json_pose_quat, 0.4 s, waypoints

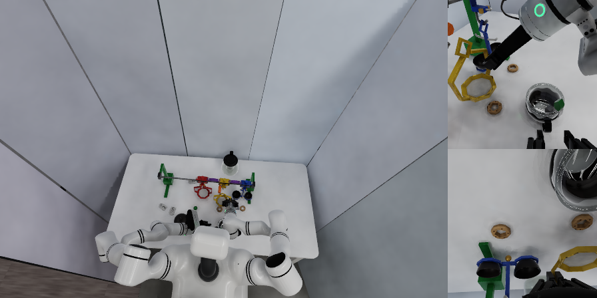R 406 -78 84, 70 0 -72, 1 100 2, 4. L 241 26 71, 24 -67 -71, -94 -33 0, 29. Camera -103 -35 1409, 54 1 -84, 6 -100 3
{"right": {"position": [0.406, -0.078, 0.084], "rotation": [0.376, 0.009, 0.927, 0.006], "gripper": 0.004}, "left": {"position": [0.241, 0.026, 0.071], "rotation": [0.220, 0.754, -0.535, 0.312], "gripper": 0.029}}

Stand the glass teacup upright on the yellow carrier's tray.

{"right": {"position": [0.415, -0.079, 0.082], "rotation": [0.380, 0.008, 0.925, 0.000], "gripper": 0.000}, "left": {"position": [0.241, 0.027, 0.071], "gripper": 0.030}}
